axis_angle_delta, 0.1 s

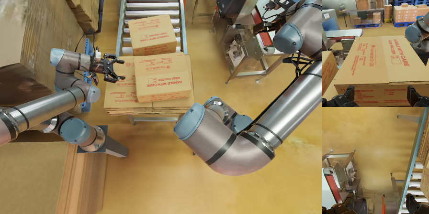R 370 -469 1280, 49 -3 -87, 1 100 -3, 88. L 310 179 1098, 12 -84 -53, -99 -9 -9, 88. Camera -182 -2 1822, 36 -1 -93, -2 -100 0

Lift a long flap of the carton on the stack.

left position: -1.0 -0.4 -0.2; rotation: -0.44 0.88 0.16 3.8
